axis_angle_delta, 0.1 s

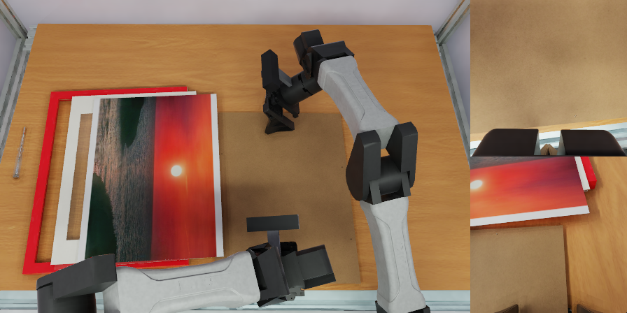R 480 -92 17, -8 71 -70, 99 0 -12, 71. L 81 -104 42, 23 -22 -95, 1 -97 23, 0. Camera 18 5 843, 40 -1 -92, 0 -100 2

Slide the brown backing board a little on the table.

right position: 0.0 0.0 0.0
left position: -0.1 0.1 -0.4; rotation: 0.95 -0.23 0.21 0.6
